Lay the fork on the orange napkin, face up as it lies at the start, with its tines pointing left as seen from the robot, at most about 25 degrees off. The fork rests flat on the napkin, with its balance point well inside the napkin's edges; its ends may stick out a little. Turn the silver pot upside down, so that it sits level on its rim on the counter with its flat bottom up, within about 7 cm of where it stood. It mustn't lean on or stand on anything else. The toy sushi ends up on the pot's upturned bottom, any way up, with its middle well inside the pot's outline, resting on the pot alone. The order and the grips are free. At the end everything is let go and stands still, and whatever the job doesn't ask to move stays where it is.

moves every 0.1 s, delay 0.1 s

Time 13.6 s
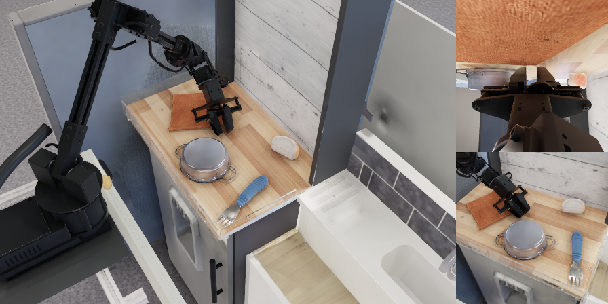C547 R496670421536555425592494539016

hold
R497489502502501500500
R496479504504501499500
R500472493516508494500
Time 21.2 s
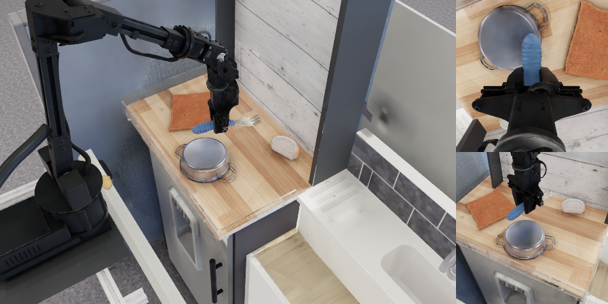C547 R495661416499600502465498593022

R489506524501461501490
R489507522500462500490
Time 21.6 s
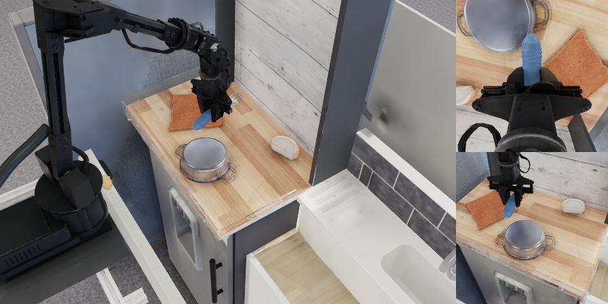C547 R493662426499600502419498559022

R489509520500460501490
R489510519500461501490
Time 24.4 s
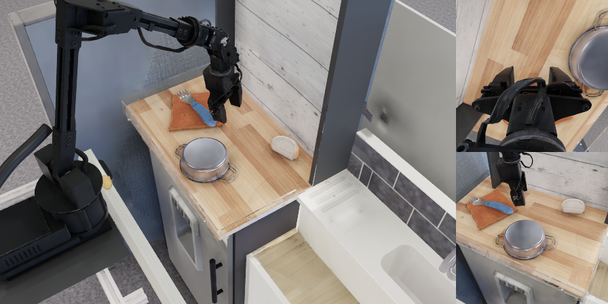C547 R506663429516599495450503413051

R547500469494480491500
R542504471493483492500
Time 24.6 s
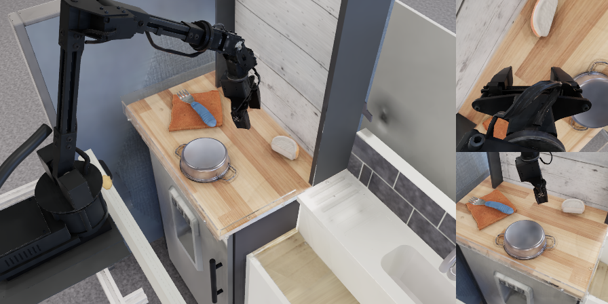C547 R515662424524597494466503406053

R530506478495489495500
R520506485497495497500
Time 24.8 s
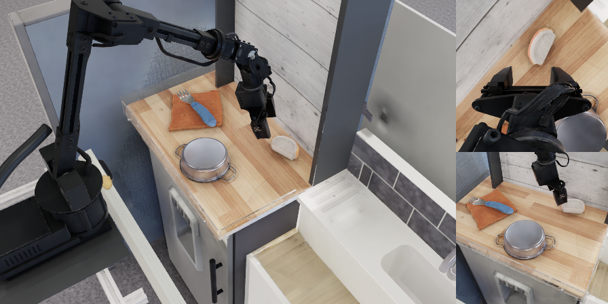C547 R521663419529596493476501403053

R511503491
R505500496
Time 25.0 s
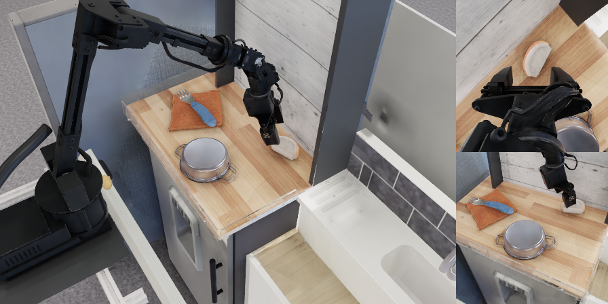C547 R523664418530595492477499403053

R503499498
R502499498
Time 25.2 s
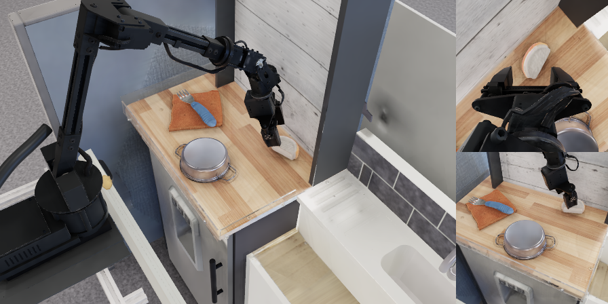C547 R523664418530595492478499403053

R502499498
R502499499
hold
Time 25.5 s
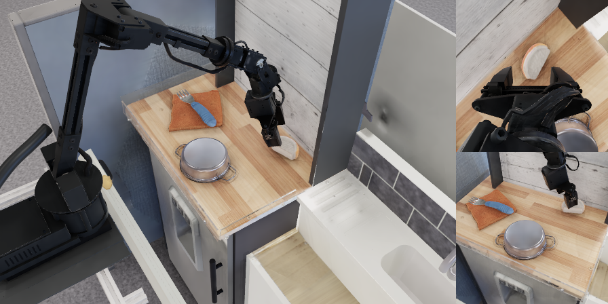C547 R524664418530595492477499403053

hold
hold
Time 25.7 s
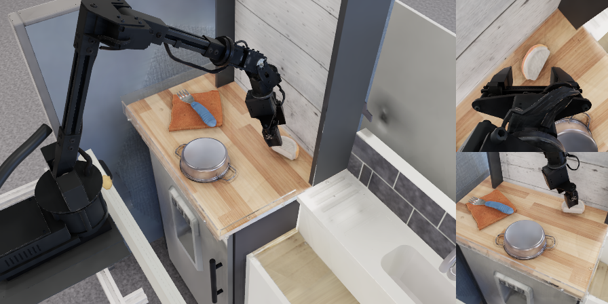C547 R524664417531595492477499403053

hold
R503509498501501500500
R506518498
R505520497500502500500
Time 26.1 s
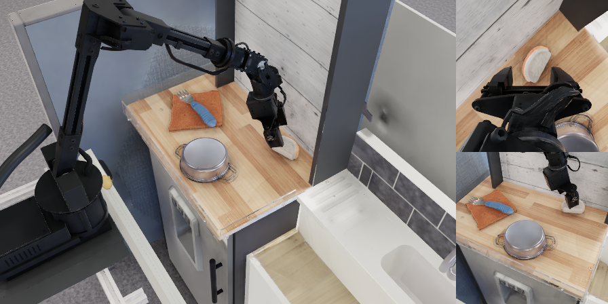C547 R525667417531595493477500403053

R504517497
R503511499
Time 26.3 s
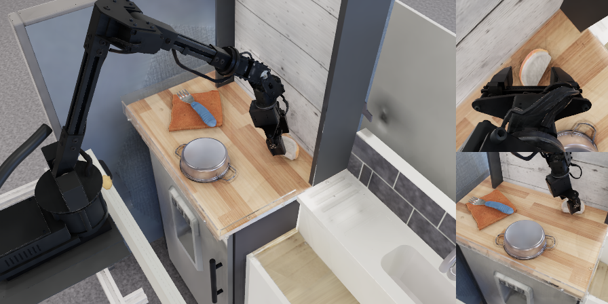C547 R526671417531595493478500402053

R502508499
R501504500500501501460
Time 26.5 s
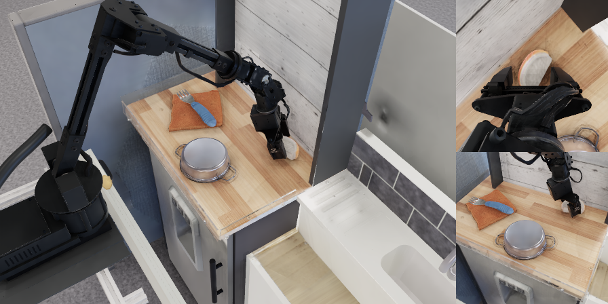C547 R527672417531595493478500403053

R501501500500501500460
R500500500500500500461
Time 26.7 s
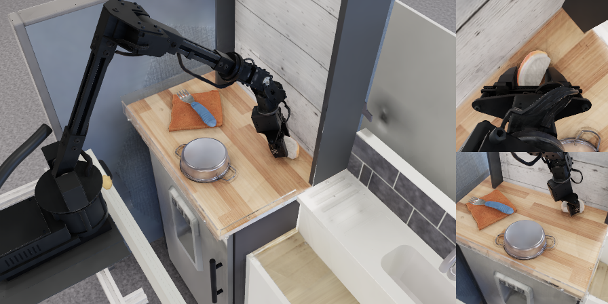C547 R527672417531595493478500403031

R499501500500501501470
R499500500500501500470
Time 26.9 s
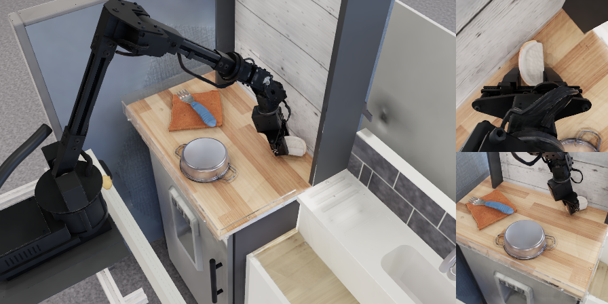C547 R527673417531595493477500403031

R499500500500500500470
R498493500
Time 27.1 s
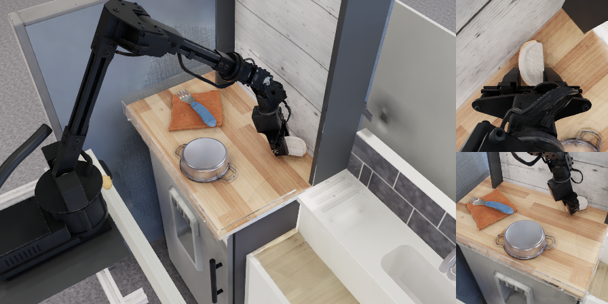C547 R527673417531595493477500403031

R497486501
R496479501
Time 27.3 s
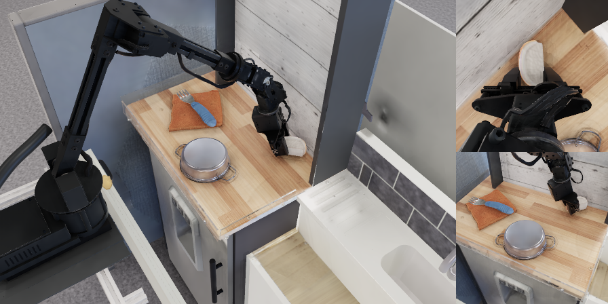C547 R527672417531595492477500403031

R495472502
R496481502
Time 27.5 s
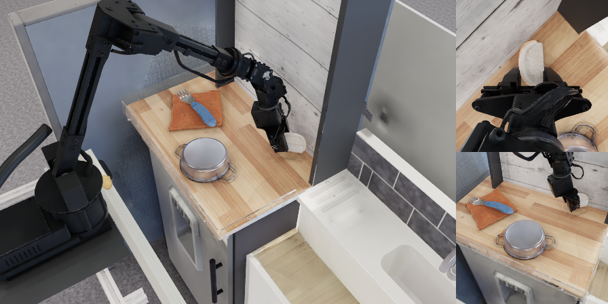C547 R526667416531595492476500403031

R498492501
R498497501
